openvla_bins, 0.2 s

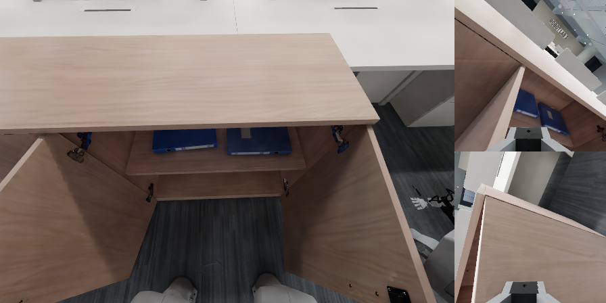R 400 184 372, -32 -48 82, 39 72 57, 0. L -527 157 281, 40 -55 74, 77 -24 -59, 0. Camera 1248, 1 -48 -88

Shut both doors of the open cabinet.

128 128 128 128 128 128 0 109 131 141 124 134 130 0
